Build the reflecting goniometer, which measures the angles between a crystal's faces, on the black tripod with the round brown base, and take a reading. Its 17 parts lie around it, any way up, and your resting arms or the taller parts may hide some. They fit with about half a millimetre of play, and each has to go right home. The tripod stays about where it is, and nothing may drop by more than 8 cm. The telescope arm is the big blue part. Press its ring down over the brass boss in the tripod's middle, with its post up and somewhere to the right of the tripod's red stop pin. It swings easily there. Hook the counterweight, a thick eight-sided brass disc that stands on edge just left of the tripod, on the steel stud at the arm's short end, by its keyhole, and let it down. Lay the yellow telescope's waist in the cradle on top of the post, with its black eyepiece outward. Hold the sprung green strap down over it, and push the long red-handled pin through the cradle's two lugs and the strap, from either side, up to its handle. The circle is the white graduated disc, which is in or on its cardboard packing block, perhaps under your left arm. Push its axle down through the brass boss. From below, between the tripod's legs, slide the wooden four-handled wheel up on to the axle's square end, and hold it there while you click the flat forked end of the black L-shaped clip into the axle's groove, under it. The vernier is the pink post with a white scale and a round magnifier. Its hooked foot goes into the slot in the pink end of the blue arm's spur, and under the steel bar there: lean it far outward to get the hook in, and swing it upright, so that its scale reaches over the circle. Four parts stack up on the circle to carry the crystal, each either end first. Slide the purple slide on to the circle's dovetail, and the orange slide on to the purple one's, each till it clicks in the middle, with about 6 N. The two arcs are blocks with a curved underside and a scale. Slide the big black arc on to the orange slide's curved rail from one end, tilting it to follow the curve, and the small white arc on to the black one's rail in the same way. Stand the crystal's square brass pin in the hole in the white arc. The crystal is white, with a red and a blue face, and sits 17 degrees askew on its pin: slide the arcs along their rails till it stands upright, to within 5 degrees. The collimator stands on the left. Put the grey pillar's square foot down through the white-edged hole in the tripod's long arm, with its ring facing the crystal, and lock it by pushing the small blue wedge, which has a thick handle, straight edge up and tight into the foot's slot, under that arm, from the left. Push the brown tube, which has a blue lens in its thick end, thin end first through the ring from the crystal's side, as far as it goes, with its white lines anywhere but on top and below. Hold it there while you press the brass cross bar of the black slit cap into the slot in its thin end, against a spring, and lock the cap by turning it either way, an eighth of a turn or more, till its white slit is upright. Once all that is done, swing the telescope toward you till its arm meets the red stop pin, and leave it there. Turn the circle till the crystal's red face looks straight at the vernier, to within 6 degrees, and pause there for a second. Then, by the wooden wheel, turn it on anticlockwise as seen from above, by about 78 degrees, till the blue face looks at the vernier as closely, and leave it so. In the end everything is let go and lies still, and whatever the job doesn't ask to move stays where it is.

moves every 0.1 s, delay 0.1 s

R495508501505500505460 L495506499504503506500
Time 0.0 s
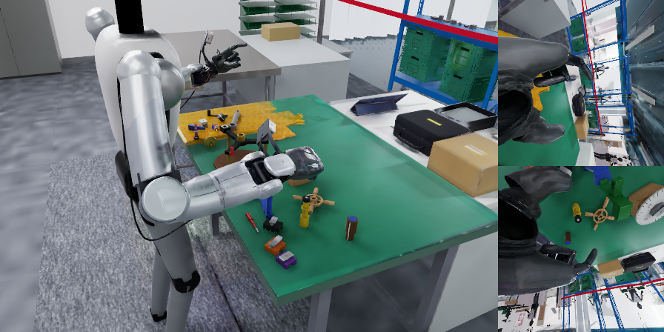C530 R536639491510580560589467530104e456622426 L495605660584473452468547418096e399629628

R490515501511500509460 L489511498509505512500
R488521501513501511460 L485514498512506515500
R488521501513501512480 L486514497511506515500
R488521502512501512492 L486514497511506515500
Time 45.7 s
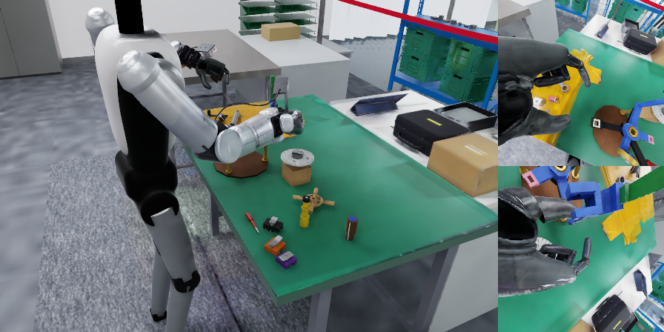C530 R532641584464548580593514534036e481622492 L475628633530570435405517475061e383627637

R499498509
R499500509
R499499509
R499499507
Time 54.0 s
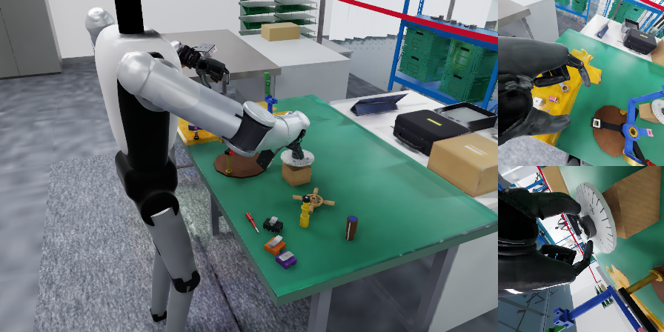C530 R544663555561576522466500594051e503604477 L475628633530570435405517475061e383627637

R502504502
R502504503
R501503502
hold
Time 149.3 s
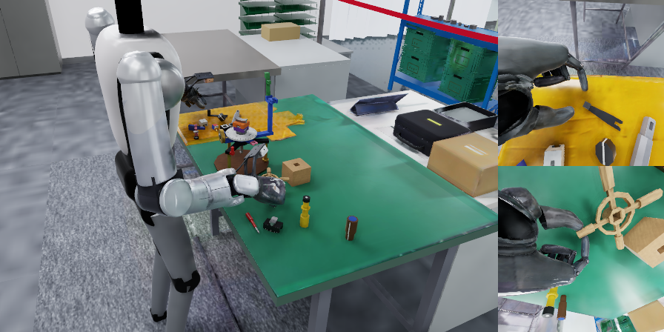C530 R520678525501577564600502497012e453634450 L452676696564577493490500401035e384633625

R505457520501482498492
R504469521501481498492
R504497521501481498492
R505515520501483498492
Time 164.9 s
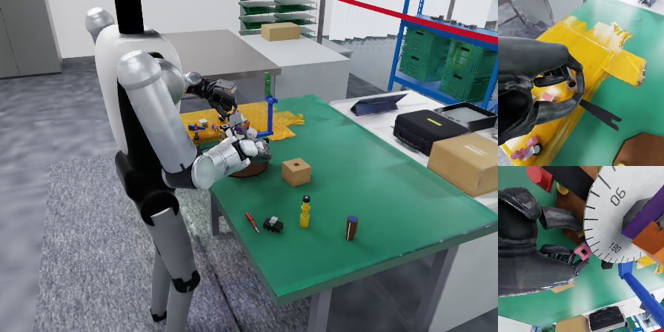C530 R503671572473575560590498543011e464634476 L485668645529577443411500455010e395630628

L514504474500515500493
L511502481500511500493
L512502480500511500493
L514504474500515500493
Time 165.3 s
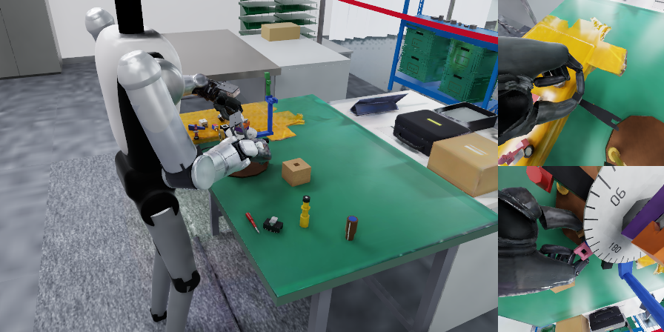C530 R503671572473575560590498543011e464634476 L489669636519577439405500470010e401627629

L512502479499512500493
L511501482500510500493
L511503480500511500493
L513502478500512500493
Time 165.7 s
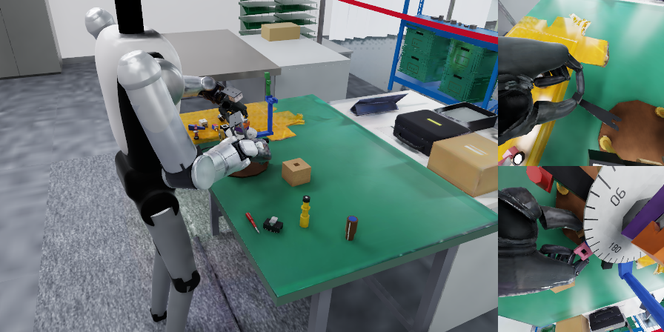C530 R503671572473575560590498543011e464634476 L494671626507576436401500489010e409624630

L508500489500507500493
L507500491500505500493
L506502491500505500493
L507500489500506500493
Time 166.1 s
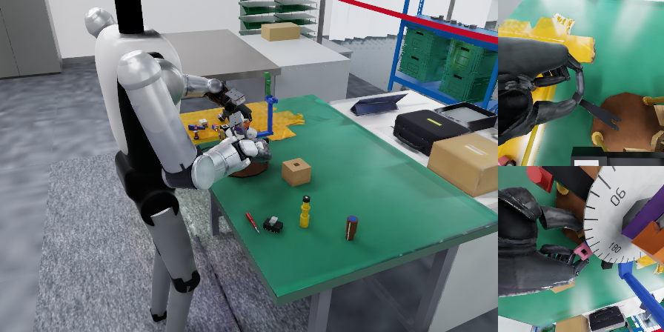C530 R503671572473575560590498543011e464634476 L496671622501576435400500498010e414621630

L506500492500505500493
L505500493500504500493
L504500494
L504500494500503500493
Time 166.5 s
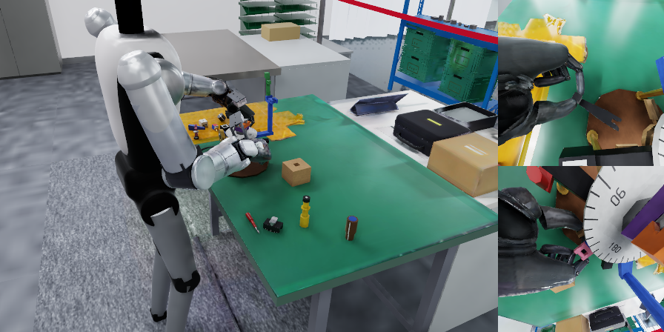C530 R503671572473575560590498543011e464634476 L498672619497576435400500504010e420618629

L503501494500503500493
L504500495500503500493
L503500496
L502499498
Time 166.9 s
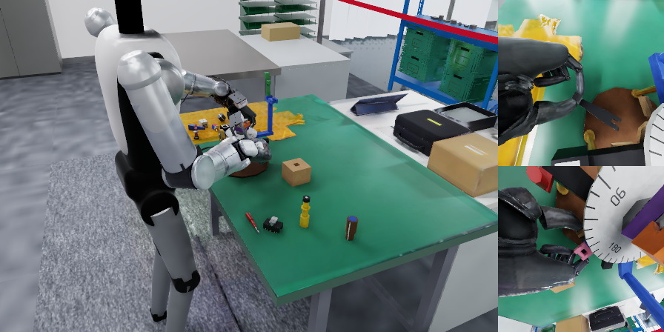C530 R503671572473575560590498543011e464634476 L500672617494576436400500508010e422616628

hold
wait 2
L501500494500502499493
L502500489500503498493
L502500488500503498493
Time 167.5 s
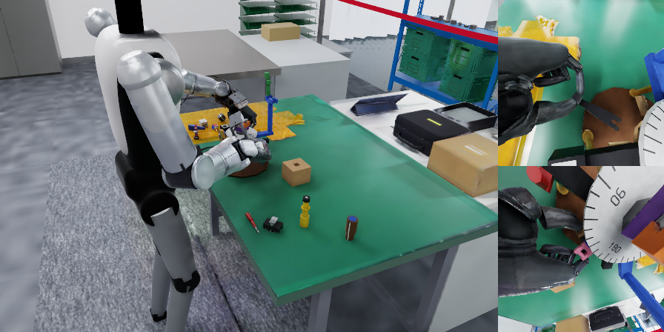C530 R503671572473575560590498543011e464634476 L500672616494576436400500510010e423616628

L502500490500503498493
L502500492500503498493
L501500495
L501500496
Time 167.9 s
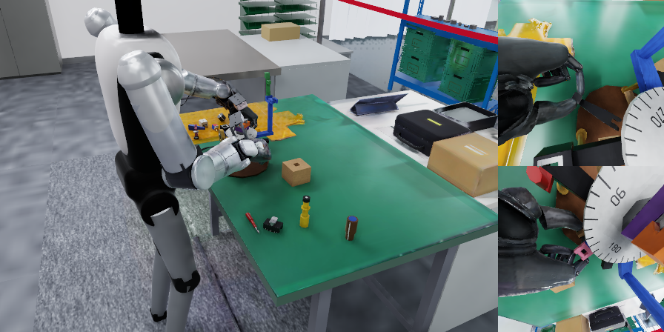C530 R503671572473575560590498543011e464634476 L500672612494577436401503514010e424616626

L501500495500501499493
L501500493500502499493
L501500493500502499493
L501500495
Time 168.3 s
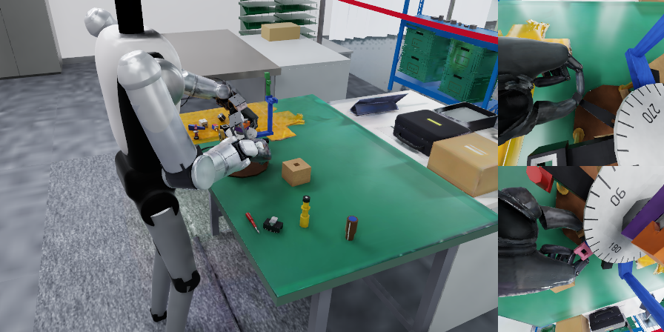C530 R503671572473575560590498543011e464634476 L501672610493577436401504515010e424616626

L501500498
Le502496503
hold
L499501503
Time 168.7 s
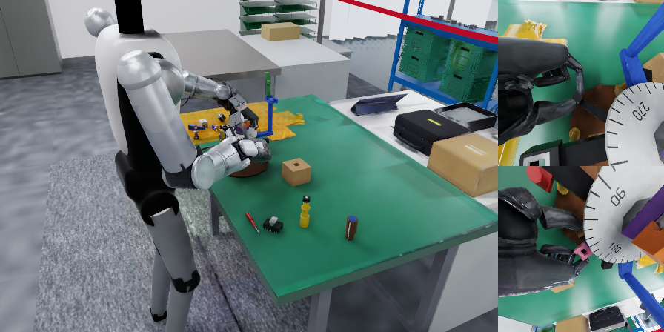C530 R503671572473575560590498543011e464634476 L501672608493576436401505516010e425615626

L500500502
hold
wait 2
L501500501497501498493
L501500501495502496493
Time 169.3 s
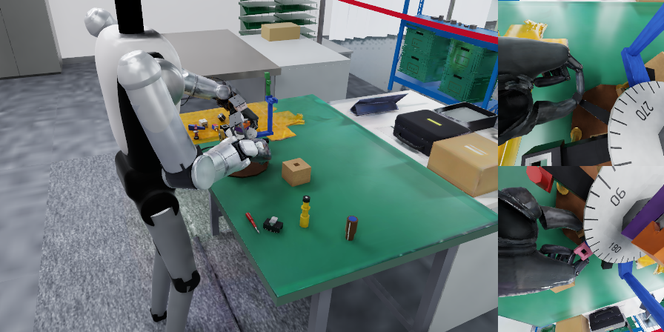C530 R503671572473575560590498543011e464634476 L501672609493576435401505516010e425615626

L501500499497501498493
L501500497
L500500496
L499499495
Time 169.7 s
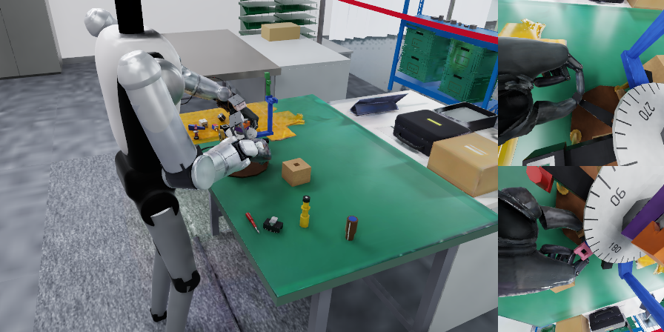C530 R503671572473575560590498543011e464634476 L501672609495574433402508517010e427613625

L499500496
L499500496
L499500495
L499501495
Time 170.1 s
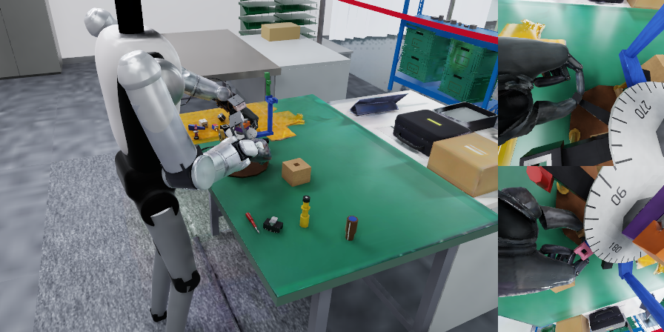C530 R503671571473575560590498543011e464634476 L501672608495575434402508517010e426614626

L499500495
L499499494
L499499494
L499500493
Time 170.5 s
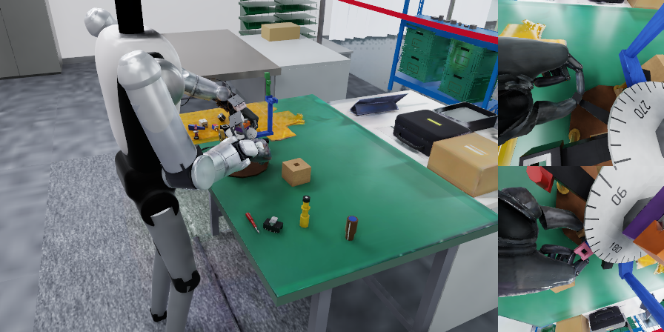C530 R503671571473575560590498543011e464634476 L501672608495575434402508516010e425615626

L499500492
L499500491
L499499493e496501504
L499499493e496501504
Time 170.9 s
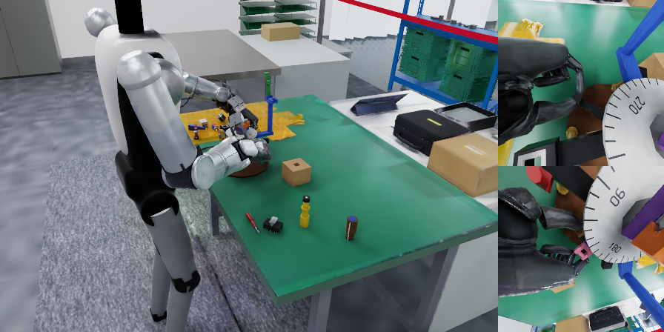C530 R503671572473575560590498543011e464634476 L501672606495574433402508516010e425615625

L499499495
L500499496
L499500495
L499500495
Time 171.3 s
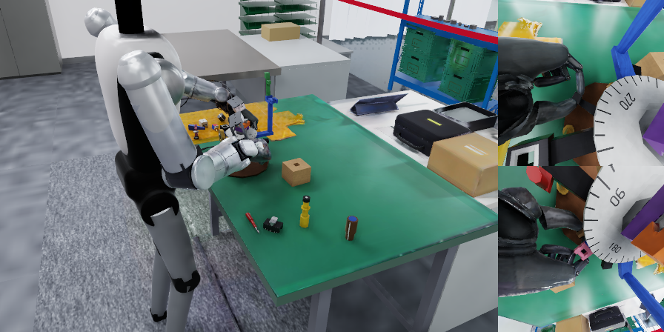C530 R503671572473575560590498543011e464634476 L501672604495574433402508517010e423616626

L499500495
L499499495
L499499496
L499500497
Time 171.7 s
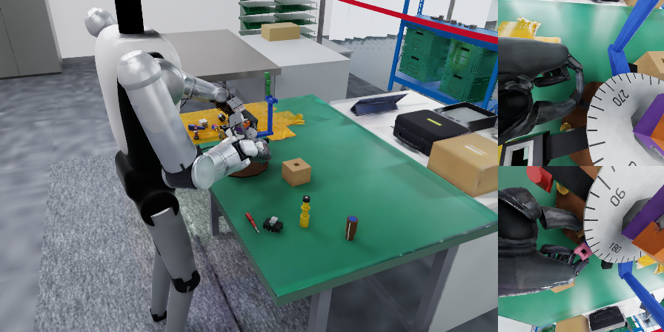C530 R503671572473575560590498543011e464634476 L500672603495574433402508517010e423617626

L500500498
hold
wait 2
L500500499500500500514
L500500499500500500514
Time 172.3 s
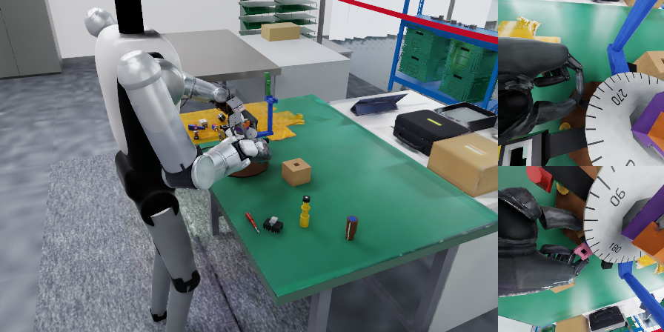C530 R503671572473575560590498543011e464634476 L500672603495574433402508517010e422617626

L500500499500500500510
hold
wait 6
L500496501
L500494503
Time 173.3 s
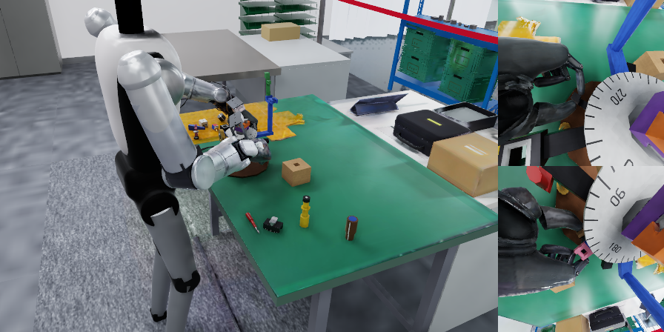C530 R503671572473575560590498543011e464634476 L500672602494574433402508517016e422617626

L500494505
L499495505
L500495504
L500496504
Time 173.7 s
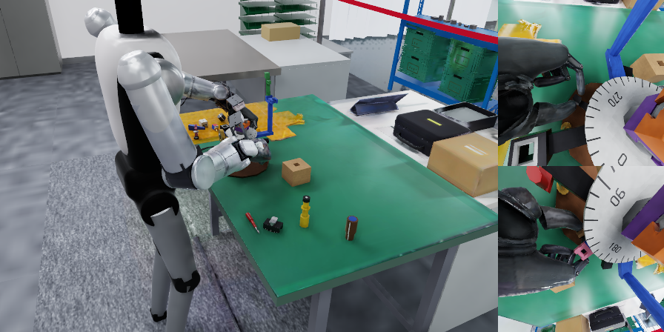C530 R503671572473575560590498543011e464634476 L500669603494574433402508517016e421618627

L500496504
L500496504
L500499503
L500500502
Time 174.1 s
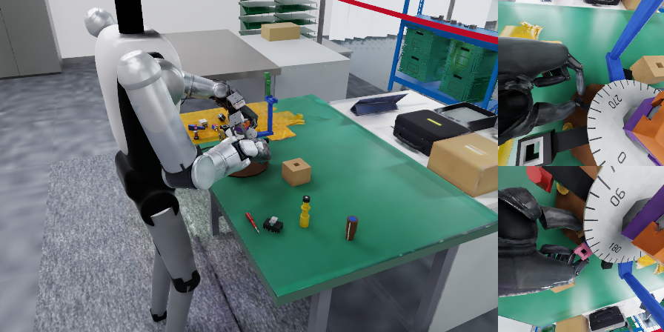C530 R503671572473575560590498543011e464634476 L500668604494574433402508517016e420618628

hold
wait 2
L500487510501500500526
L500475517502500500526
L501476517501500499514
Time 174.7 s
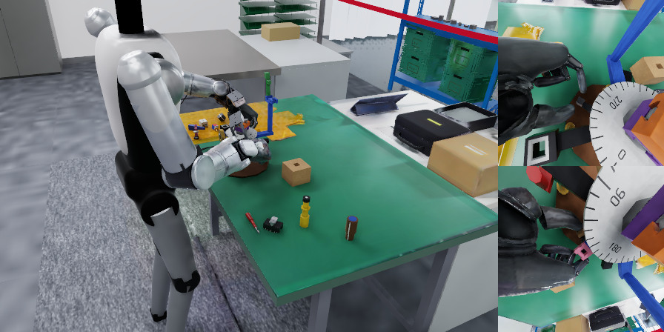C530 R503671572473575560590498543011e464634476 L500663607494575434402507517038e419617630

L498490523507499499500
L494500532513499499500
L493503528511499499500
L493507527511499499500
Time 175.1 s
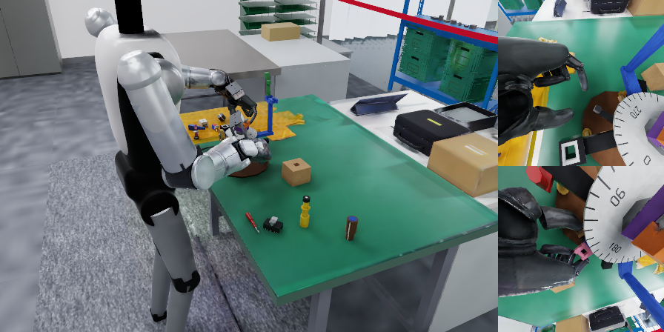C530 R503671572473575560590498543011e464634476 L499661616496581442402507517039e416616636

L492510530514499499500
L493509525511499500500
R502500501500495500493 L493509525511499500500
R504500502500491500493 L493511530514499500500
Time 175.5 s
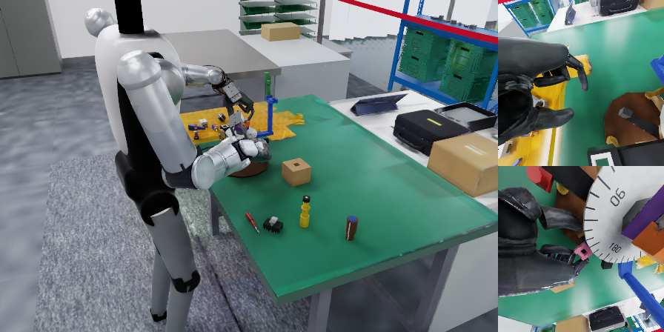C530 R503671572472575560590498544011e464634476 L497664626498589455402506517039e413616640

R503500502500492500493 L494508526512499500500
R503500502500492500493 L494508525512499499500
R504501503500490500493 L493510530514499499500
R504500502499492500493 L492509525511499500500
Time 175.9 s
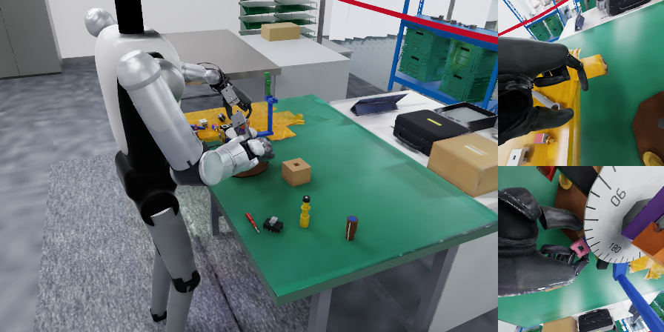C530 R505671572465575556584498555011e469632478 L495667637499596472401504516039e410615643

R503500502499492500493 L493509525511499500500
R504501503500491500493 L493511530514499499500
R503501503500492500493 L493509525511499500500
R502501501499497500493 L492509524511499500500
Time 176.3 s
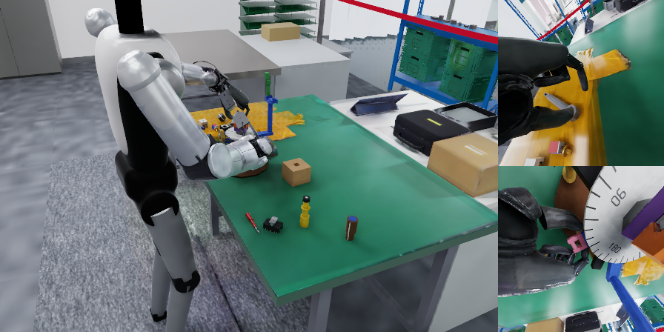C530 R506671573459575552576498565011e475629480 L492671648501599489401503515039e408614645

L493510526512499500500
L492510526511498500500
L496505514506499500500
L496505511505500500500
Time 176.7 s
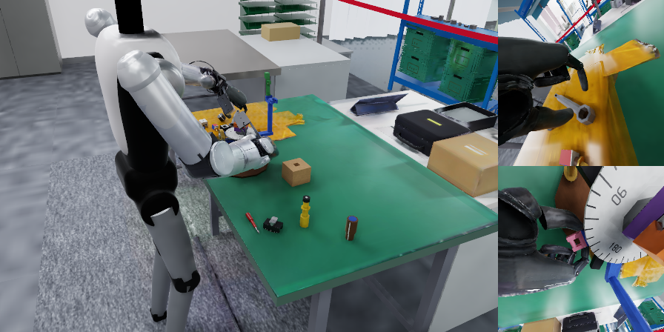C530 R506671574458575550575498566011e476628481 L490674657502600503401501514039e407613647

L496505513506500500500
L495505514506499500500
L496504511505499500500
L497504508504500501500
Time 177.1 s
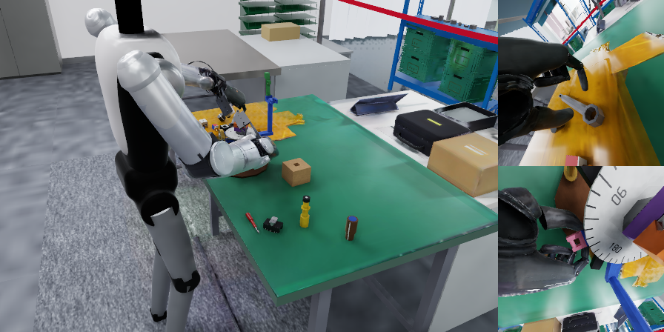C530 R506671574458575550575498566011e476628481 L489675661503599510401501513039e406613647

L497504507503500501500
L498502506503500500500
L498502506
L498503506503500500500
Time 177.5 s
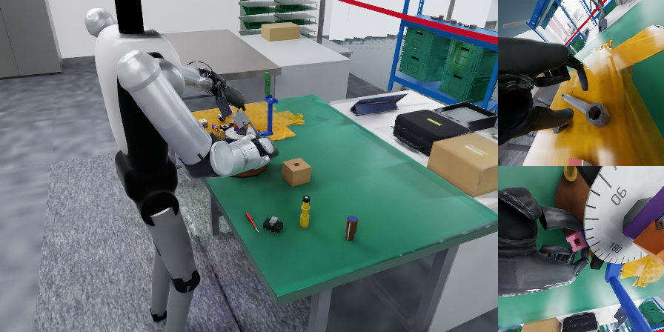C530 R506671574458575550575498566011e476628481 L489676664502599514401500513039e406613647

L498503506
L499502504
L499501502
hold
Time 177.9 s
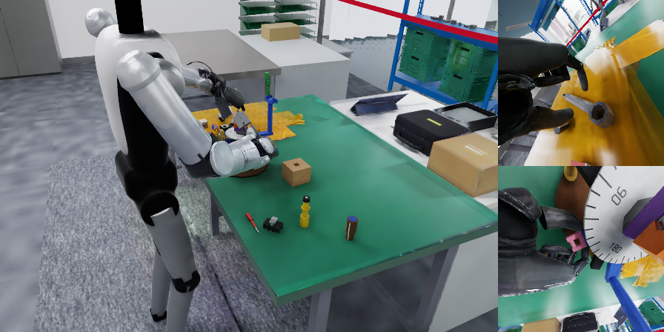C530 R506671574458575550575498566011e476628481 L488677665502599516401500513039e406613647

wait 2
R500500500500500500514
R500500500500500500514
R500500500500500500511
hold
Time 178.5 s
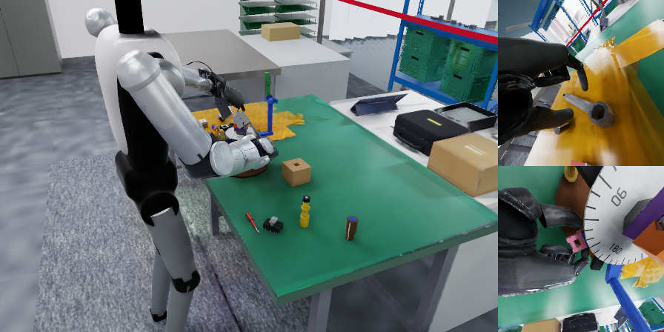C530 R506671573458575550575498566016e476628481 L488677665502599516401500513039e406613647

hold
hold
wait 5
R507497493500500500533
R513493485500500500533
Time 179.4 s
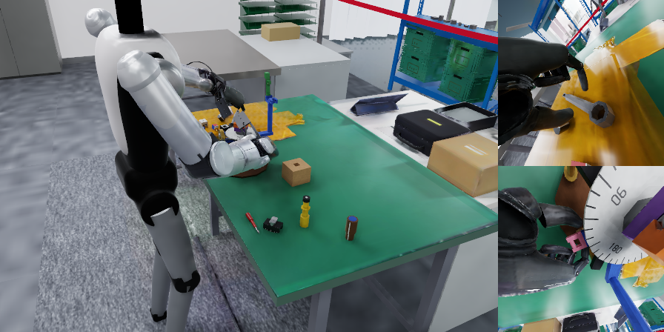C530 R507671573457575550575498566031e477628480 L488677666502599517401500513039e406613647

R518493474499499498519
R518495468498498497505
R515497471497499497500
R509501470495498494500
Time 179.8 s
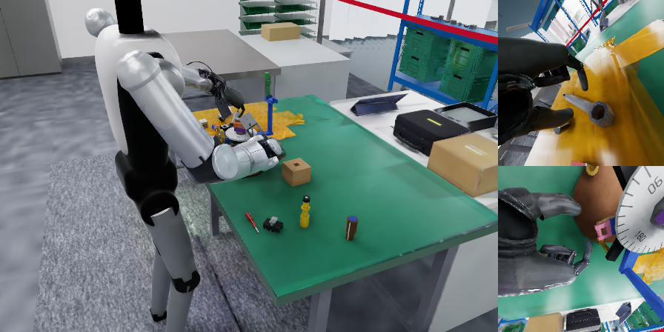C530 R513668564459577548574498567047e479627473 L488677666502599517401500513039e406613647

R505504466493496492500
R504506463492496492500
R504506463493496491500
R503506462492495491500
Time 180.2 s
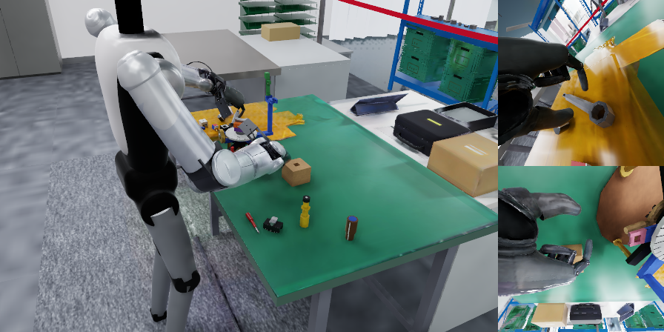C530 R515669551465585540570496571047e480626462 L488677666502599517401500513039e406613647

R502506464492496492500
R502506464493496491500
R502507462492495491500
R503506463492495492500
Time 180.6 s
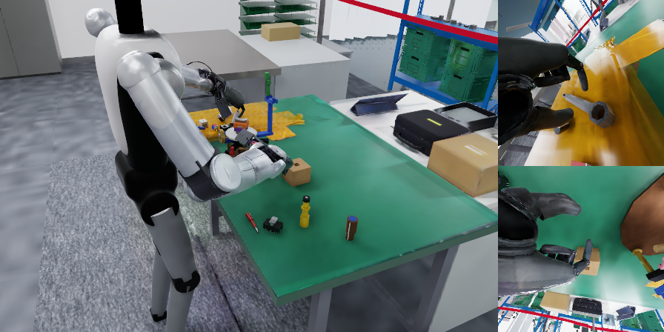C530 R516671537475592529565494576047e481624451 L488677666502599517401500513039e406613647

R503505464492496491500
R502506463492496491500
R502506464493496492500
R502505464493495492500
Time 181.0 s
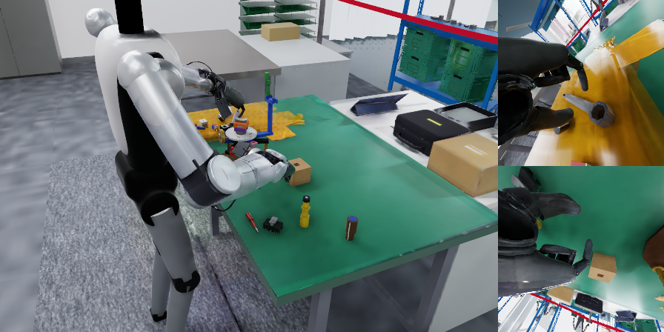C530 R517673523485597517560495580047e481620441 L488677666502599517401500513039e406613647

R502505463492495491500
R502505464492496491500
R502505464492496491500
R501506463492495492500
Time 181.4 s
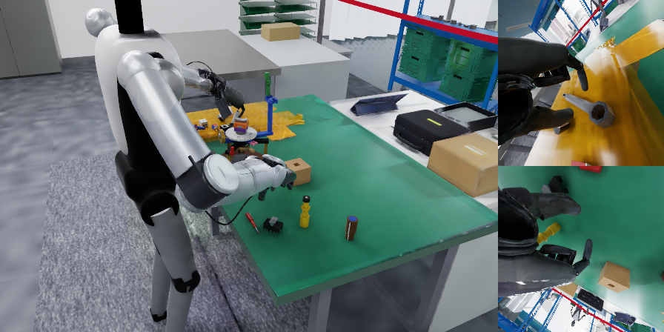C530 R519675507499600505553496584047e480614431 L488677666502599517401500513039e406613647

R501505466493496493500
R500503478496497495500
R500503482496498496500
R500503483496498496500
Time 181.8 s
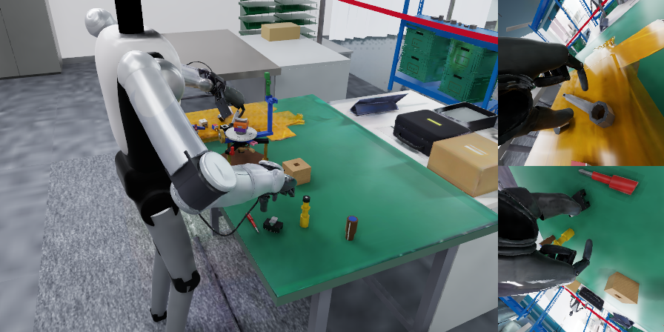C530 R519676498506600499550498587047e479610425 L488677666502599517401500513039e406613647

R500503483496498496500
R500502486497498497500
R500502488498498498500
R500502490498499498500
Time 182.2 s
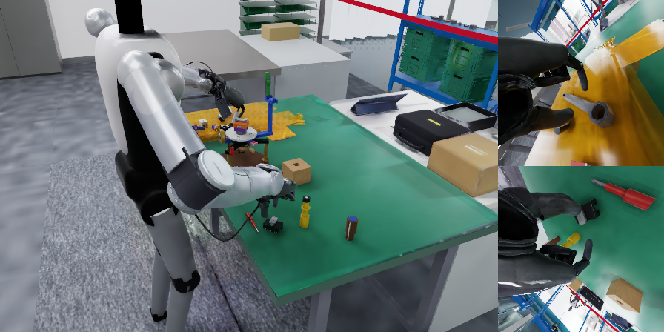C530 R520677492512599495547499588047e478608423 L488677666502599517401500513039e406613647

R500502492
R499501493498499499500
R499501494
R499501494499499499500
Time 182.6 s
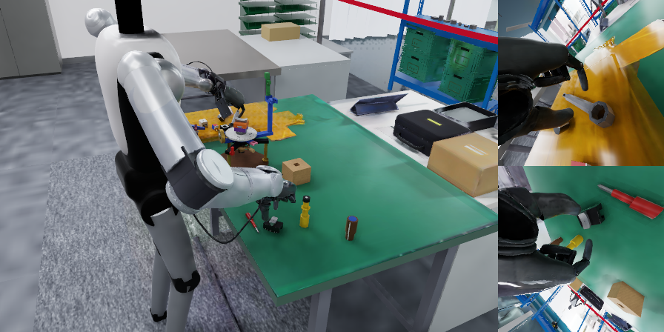C530 R520677490514599493546500589047e478606421 L488677666502599517401500513039e406613647

R500501494499499498500
R500501495
R499501497
hold
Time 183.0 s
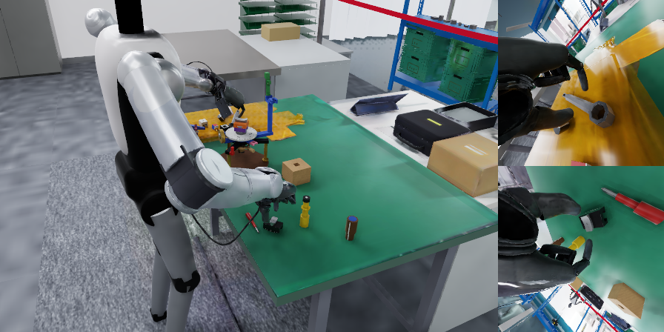C530 R520677488515599493546500589047e477606420 L488677666502599517401500513039e406613647

hold
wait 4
R501508500499500500492
R502514499500500500492
R501512500
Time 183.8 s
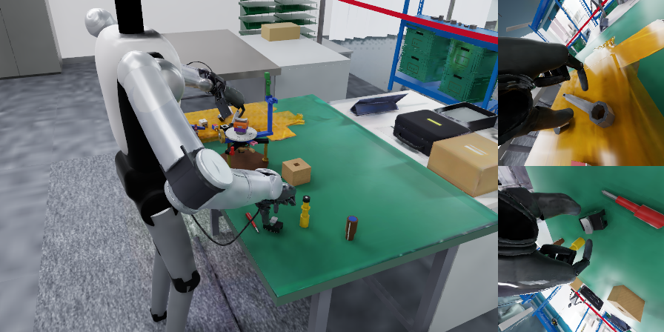C530 R520679487516598492545500589046e477606421 L488677666502599517401500513040e406613647

R501510500
R501510500
R501510501
R501507501
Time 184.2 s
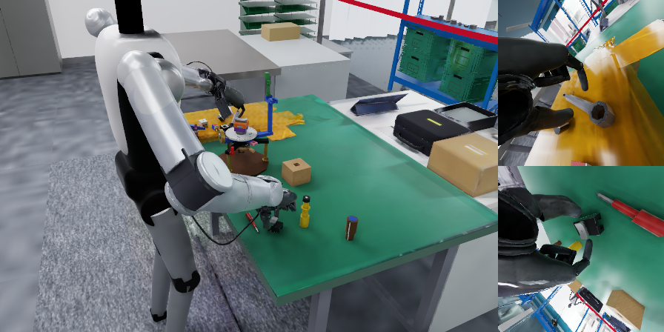C530 R521683487516598492546500589044e477608423 L488677665502599517401500513040e406613647

R500506501
R501505500
R501505500
R501505500
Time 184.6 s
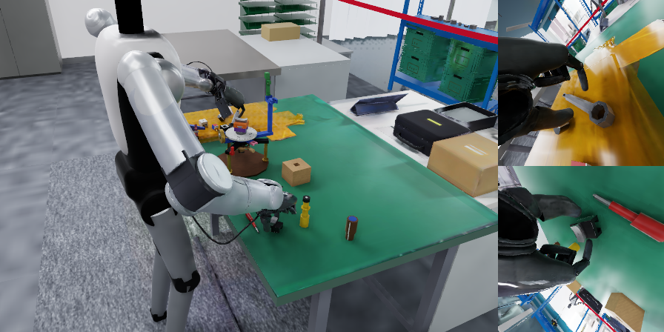C530 R521686487516598492546500589044e477610424 L488677665502599517401500513040e406613647

R500505501
R500503501
hold
hold
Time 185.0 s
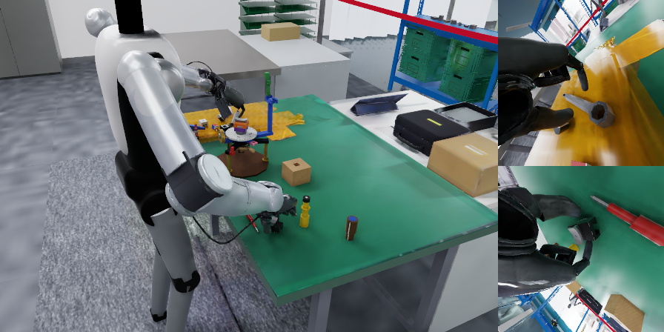C530 R521687487516598492546500589044e477611425 L488677665502599517401500513040e406613647

hold
R500501501500500501460
R500500500500500501460
R500500500500500500476
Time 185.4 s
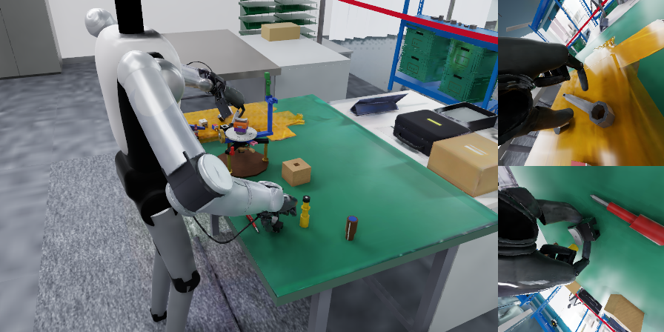C530 R521687487515599492545500589029e477610425 L488677665502599517401500513040e406613647

R500500500500500500476
R500500500500500500476
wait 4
R500488500
R500475500
R500464504500500501490
R498460509501500502490
